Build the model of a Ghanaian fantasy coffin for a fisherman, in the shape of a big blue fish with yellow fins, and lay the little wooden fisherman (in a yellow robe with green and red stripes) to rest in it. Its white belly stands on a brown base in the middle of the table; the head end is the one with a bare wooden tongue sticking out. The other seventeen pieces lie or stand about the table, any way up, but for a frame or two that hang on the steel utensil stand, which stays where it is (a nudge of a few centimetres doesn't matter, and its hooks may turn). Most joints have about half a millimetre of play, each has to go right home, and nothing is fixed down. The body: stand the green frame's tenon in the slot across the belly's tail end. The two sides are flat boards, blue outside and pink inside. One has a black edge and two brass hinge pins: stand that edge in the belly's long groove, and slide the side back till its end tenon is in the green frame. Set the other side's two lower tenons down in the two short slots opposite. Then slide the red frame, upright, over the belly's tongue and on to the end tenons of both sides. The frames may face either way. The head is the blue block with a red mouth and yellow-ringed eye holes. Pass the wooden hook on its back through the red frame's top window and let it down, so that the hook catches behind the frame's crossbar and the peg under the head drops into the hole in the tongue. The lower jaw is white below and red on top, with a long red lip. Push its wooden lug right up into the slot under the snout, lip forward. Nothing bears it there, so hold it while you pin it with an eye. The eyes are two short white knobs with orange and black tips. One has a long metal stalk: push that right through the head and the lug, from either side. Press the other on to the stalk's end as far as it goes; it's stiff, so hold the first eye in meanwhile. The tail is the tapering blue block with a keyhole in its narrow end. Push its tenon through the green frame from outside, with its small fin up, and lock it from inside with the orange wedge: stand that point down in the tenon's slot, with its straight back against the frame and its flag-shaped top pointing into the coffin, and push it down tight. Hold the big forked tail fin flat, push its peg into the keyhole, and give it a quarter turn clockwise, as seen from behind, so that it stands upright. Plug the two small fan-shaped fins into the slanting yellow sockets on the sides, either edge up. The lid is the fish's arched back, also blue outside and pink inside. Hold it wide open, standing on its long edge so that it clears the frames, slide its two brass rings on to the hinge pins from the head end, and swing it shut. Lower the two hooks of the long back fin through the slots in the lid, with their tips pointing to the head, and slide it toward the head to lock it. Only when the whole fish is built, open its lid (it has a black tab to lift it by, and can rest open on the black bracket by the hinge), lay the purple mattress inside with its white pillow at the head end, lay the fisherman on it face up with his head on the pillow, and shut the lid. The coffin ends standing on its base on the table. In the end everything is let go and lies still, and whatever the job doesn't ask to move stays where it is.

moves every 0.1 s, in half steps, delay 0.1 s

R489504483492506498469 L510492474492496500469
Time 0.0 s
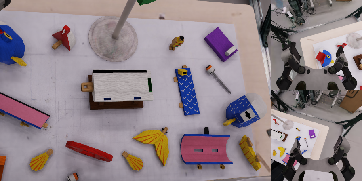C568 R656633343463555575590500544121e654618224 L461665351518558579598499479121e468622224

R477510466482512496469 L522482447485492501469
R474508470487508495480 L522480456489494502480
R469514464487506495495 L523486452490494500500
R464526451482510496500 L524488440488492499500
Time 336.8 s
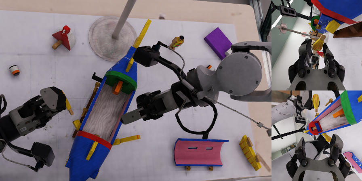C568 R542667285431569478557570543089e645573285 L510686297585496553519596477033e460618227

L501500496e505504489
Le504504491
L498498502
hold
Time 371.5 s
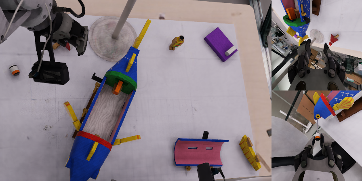C568 R559683242404516522526569567018e665609213 L513673328549587505414547519039e450590258

L478528544517526524500
L482528543517526524500
L487528540518524522500
L486524536518524522500
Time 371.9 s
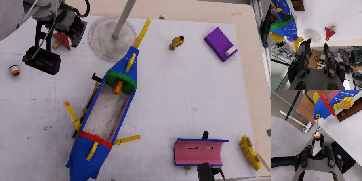C568 R559683242404516522526569567018e665609213 L510679337535593508413530540039e457584267

L487514524511516515500
L488512518510512512500
L488514518512512513500e522480519
L493514515510514512500
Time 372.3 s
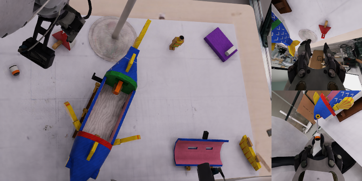C568 R559683242404516522526569567018e665609213 L508682342527595513416518551039e461580272

L491510514508512512500
L494506509505506507500
L496506507503506505500
L494508511507508508500e521482515
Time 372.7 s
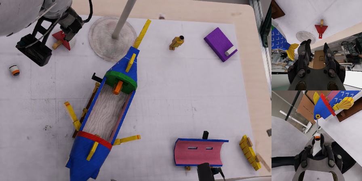C568 R559683242404516522526569567018e665609213 L507685344521596516419508558039e466578275

L493508513508510510500e525478518
L490508510506510510500
L494504507503504505500
hold
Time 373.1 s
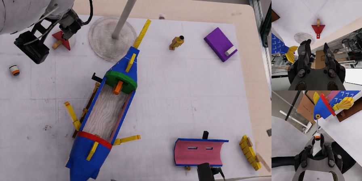C568 R559683242404516522526569567018e665609213 L506686346518597519422502563039e469575277

hold
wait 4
L500514500
L502526502
L504534499
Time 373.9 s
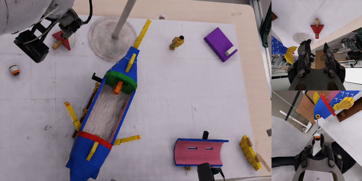C568 R559683242404516522526569567018e665609213 L506686347517597520422501563039e470576277

L504534501e538512506
L502520500e531498509
L498516502
L499516506
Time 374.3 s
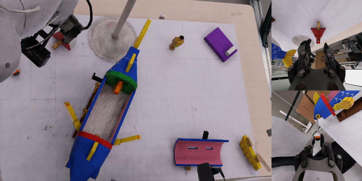C568 R559683242404516522526569567018e665609213 L506693347517597519422501563039e477579278

L502520500
L503514497e521500505
L502512498e523496505
L498512502
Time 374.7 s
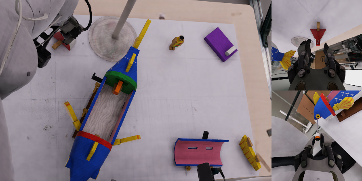C568 R559683242404516522526569567018e665609213 L507696347518597519422502563039e480581278

L497514503
L502518498
L503512497
L503506497500500500461
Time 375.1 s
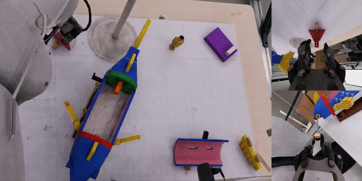C568 R559683242404516522526569567018e665609213 L507698348517597520422501563039e484583278

L502502498500500500461
L503502497500500500474
L501502496500500500487
L500502498500500500487
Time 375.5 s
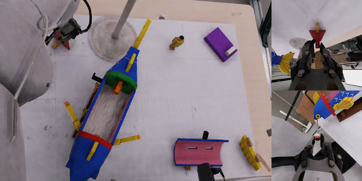C568 R559683242404516522526569567018e665609213 L507698348516597520422500563014e484584278

L500502498500500500487
hold
hold
hold
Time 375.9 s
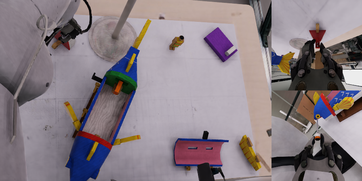C568 R559683242404516522526569567018e665609213 L507698348516597520422500563014e483583278

hold
L500484498
L500468498
L498454502498498498490
L496450499497496495490
L494456490490488488490
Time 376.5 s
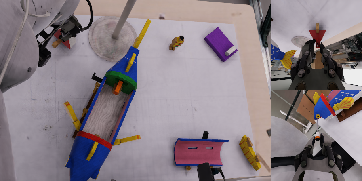C568 R559683242404516522526569567018e665609213 L507693347517597519422501562014e479577279

L493462486486480481490e469468501
L493474486485476476490e470486495
L490482488484476478490
L491488486483474476490
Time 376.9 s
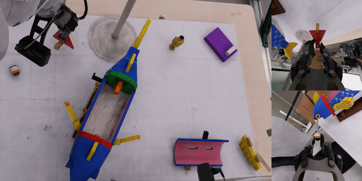C568 R559683242404516522526569567018e665609213 L506687344527595513416516552014e473572280

L493488484483474476490
L490490481483474476490
L492490482483474476490
L488492481483474476490
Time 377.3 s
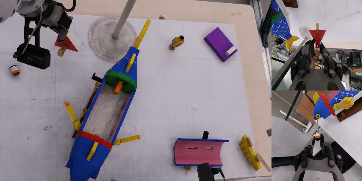C568 R559683242404516522526569567018e665609213 L504684340543590507413539530014e467574277

L490492479483474476490
L489492477483474476490
L489492477483474476490
L489494475483474476490
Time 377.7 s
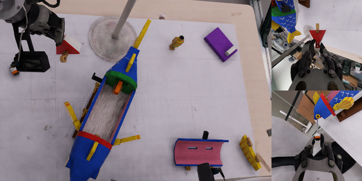C568 R559683242404516522526569567018e665609213 L502683335557582505418556508014e460577273

L490494473483474476490
L488494471483474476490
L488496471483474476490
L488496471483474476490
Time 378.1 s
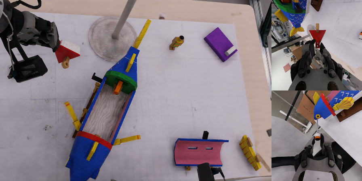C568 R559683242404516522526569567018e665609213 L500681330569572507429569486014e454580268

L488496471483474476490
L486496470483474476490
L486498468483476476490
L486498468483476476490
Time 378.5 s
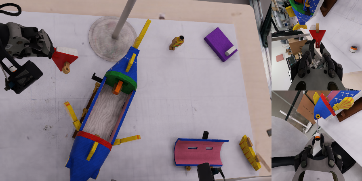C568 R559683242404516522526569567018e665609213 L498680324579560513447577465014e448583262

L486500468481474475490
L486500468481474475490
L487500466483474476490
L487500466483474476490
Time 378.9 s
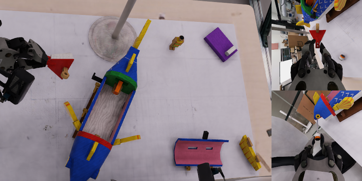C568 R559683242404516522526569567018e665609213 L496680317585548521469579447014e444587255

L487500466481474475490
L486500468483474476490
L485500468483476476490
L485500468483476476490
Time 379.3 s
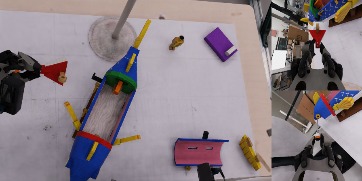C568 R559683242404516522526569567018e665609213 L493680311588536532494574433014e440590248

L486502470483474476490
L486502468481474475490
L486502468481474475490
L486502470483474476490
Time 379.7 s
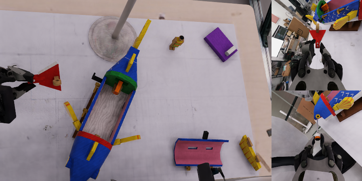C568 R559683242404516522526569567018e665609213 L491680305586525545520564426014e438593241

L486502468483476476490
L486502470483476476490
L486502472483474476490
L488502473483474476490
